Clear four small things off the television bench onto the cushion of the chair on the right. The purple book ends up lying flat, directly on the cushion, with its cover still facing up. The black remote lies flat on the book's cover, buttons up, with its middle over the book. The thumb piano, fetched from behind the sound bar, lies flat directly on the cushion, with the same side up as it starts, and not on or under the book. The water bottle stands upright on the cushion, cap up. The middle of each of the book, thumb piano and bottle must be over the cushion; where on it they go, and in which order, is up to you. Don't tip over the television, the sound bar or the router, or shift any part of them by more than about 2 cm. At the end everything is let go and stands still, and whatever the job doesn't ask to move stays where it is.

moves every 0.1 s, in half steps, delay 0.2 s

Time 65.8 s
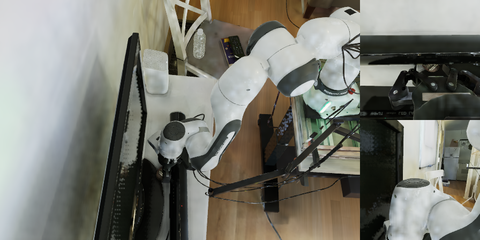C563 R487813354487599496501496400082e571668383

R487518493496502507500
R489508493497502505500
R489502493497502505500
R491500494497502505460
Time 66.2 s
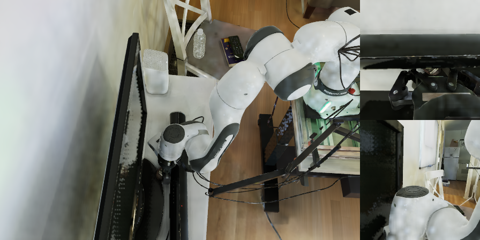C563 R486817353487599496501496400082e570671383

R493500494497502505460
R495502497497502503460
R499502498499502504460
R500504500500500502460
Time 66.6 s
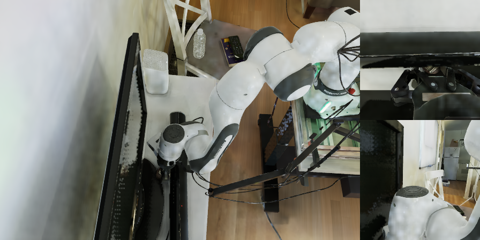C563 R485817353485599495501495400067e570672383

R502504500500500502460
R504504501500500500460
R506504501
R506504501
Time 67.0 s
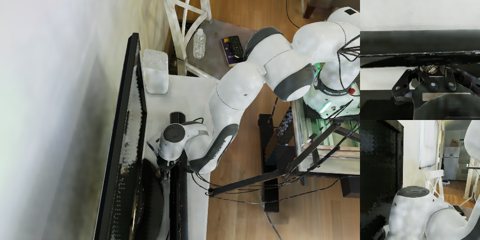C563 R484817352484599494500494400063e570672383

R506504501
R506504501
R498498501501500504490
R492492500502500509490
R489478501502500509490
R487466503502500509490
R488450505504502507490
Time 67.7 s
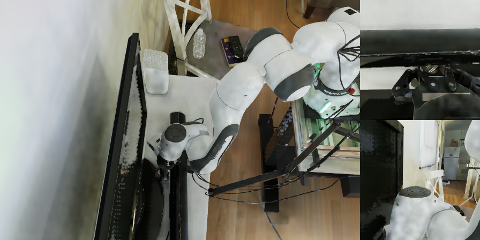C563 R484817352482598493500493400063e570672383

R490432508504502507490
R498416510503502505490
R504402509
R513394514
